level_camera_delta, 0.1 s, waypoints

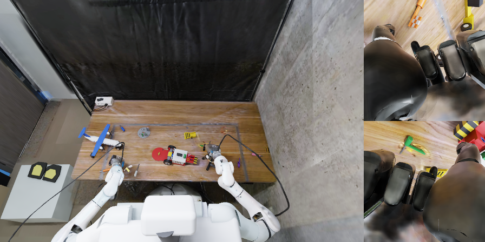R 174 1219 536, -25 97 6, -25 0 -97, 47, tips -32 -133 241, -29 -191 242, -7 -144 142, 13 -146 138, 32 -150 128. L -418 1302 464, -39 91 -11, -23 2 97, 35, tips -35 146 232, -35 190 233, -12 152 144, 5 158 133, 24 162 123. Camera 1373, 2 83 55, 100 -2 0

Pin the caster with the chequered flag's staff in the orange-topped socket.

R500500500500500500503t500500500i500500500r500500500l500500500 L488501497500500500502t500500500i500500500m500500500
